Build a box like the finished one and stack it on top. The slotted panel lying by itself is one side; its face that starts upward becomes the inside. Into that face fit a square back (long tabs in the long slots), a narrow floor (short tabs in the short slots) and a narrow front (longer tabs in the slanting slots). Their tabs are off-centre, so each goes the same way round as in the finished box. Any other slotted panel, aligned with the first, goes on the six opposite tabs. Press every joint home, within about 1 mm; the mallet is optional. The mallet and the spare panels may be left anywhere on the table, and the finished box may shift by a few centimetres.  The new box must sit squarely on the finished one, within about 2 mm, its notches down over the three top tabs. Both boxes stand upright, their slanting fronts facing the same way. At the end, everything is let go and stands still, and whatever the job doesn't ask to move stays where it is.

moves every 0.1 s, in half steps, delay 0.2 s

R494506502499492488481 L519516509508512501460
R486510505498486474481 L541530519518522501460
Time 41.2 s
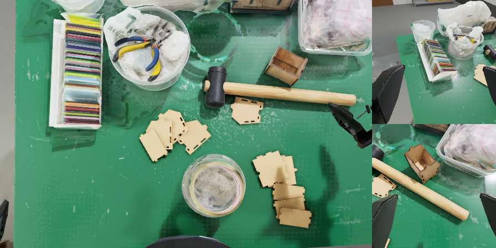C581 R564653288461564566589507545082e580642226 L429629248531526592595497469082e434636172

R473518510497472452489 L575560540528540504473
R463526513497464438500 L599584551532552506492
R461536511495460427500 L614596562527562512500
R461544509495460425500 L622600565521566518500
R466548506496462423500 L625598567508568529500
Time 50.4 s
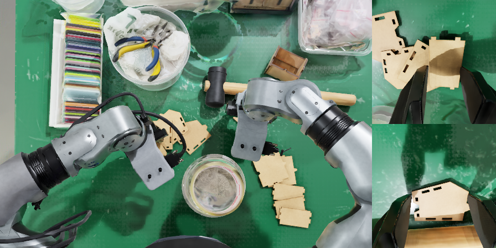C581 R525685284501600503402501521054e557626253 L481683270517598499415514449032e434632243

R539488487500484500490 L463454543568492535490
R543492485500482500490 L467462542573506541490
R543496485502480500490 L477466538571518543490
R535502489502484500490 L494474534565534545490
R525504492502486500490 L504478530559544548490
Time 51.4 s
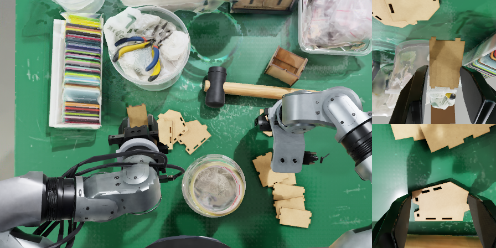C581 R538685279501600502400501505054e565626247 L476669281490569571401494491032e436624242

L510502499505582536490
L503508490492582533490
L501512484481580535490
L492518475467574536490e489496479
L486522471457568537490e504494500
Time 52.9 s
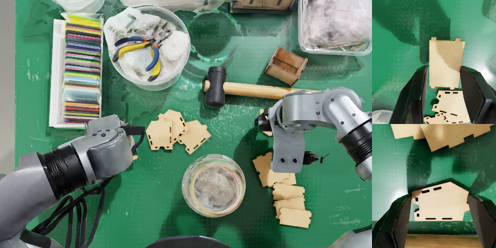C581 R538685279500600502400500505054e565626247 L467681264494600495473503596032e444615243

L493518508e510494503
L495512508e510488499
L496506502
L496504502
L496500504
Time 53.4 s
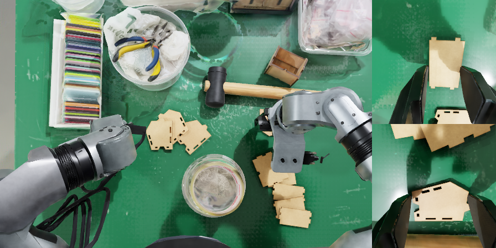C581 R538685279500600502400500505054e565626247 L465685264489599494474503596032e446616245

L496500504
L496500504
L498500504
hold
hold
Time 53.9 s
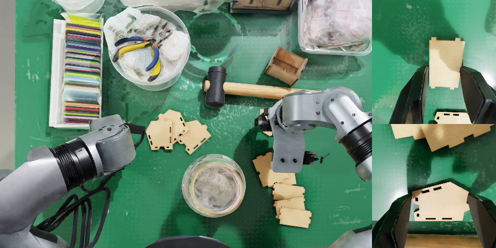C581 R538685279501600502400500505054e565626247 L464685264489599493473504596032e446615245

hold
hold
R500500500500500500514 L498500500500500500514
R500500500500500500511 L498500500500500500512
R500500500500500500508 L500500500500500500509
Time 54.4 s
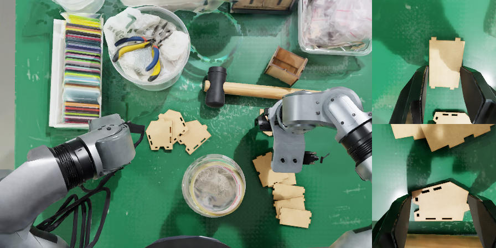C581 R538685279501600502400500505055e565626247 L464685264489599493472503596033e446615245

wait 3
R500494500 L500492500
R500486500 L500486500
R498468498498498504500 L498472498
R494456496496496506500 L496466496
R483460481490478525500 L483468479504494498521
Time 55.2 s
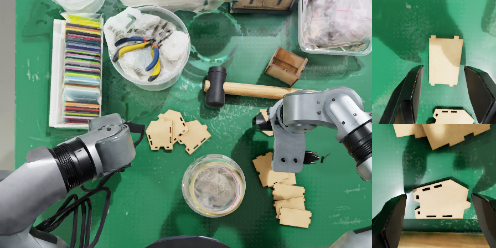C581 R538684280501600503400500505064e565625247 L465684265489599494473503596042e445614244

R472470466485460543500 L473476464508490497521
R469478454498452560500 L458482449510488495512e446488438
R471480452513454565500 L454484443508494497500e445492430
R480478446531464564500 L456488447504496500500
R480468448541470565500 L463494455500496504500
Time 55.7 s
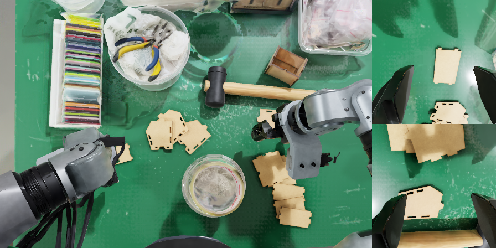C581 R535679273474596494405473487064e568626243 L459677260492600502467496594062e438611236

R493464453540484553500 L476496476500498506500
R497458464539492545500 L487500487
R501462464528500528500 L496502494
R499468462521502518500
R490472465515506511500
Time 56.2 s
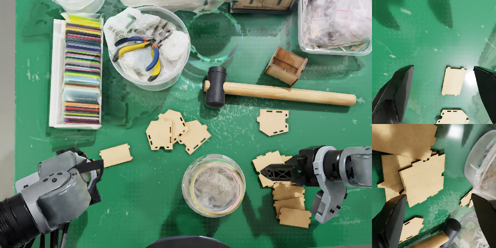C581 R537677258439579505423442474064e580628222 L453675254492600504464494593062e432612227

R501488456503520508500
R516502441488530495500
R527514434473532484500
R525534430461524487500
R518538441462516495500e517540487
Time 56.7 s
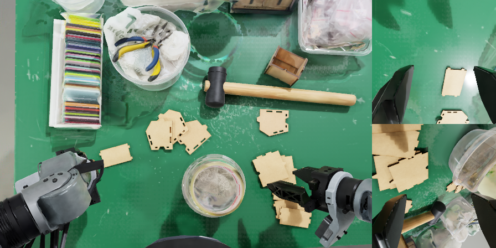C581 R537669254440577523421447470064e574612207 L453675254491600503464494593062e432612227

R510524469478508498500e508522495
R503514482488506501500
R503514482488504501500
R501506490492502501500
R498502496
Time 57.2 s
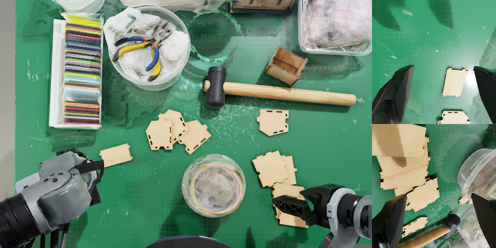C581 R540673247445582516416448484064e577619202 L453675254491600503464494593062e432612228

R500502498
hold
hold
hold
hold
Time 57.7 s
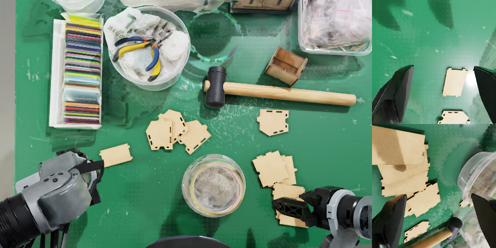C581 R540673246445582514417446486064e577619203 L453675254491600503464494593062e432612228

R504504494495502490500
R507510486487506481500
R508512475474510470500
R508516469467512461500
R509514465463512457500
R508514467463512455500
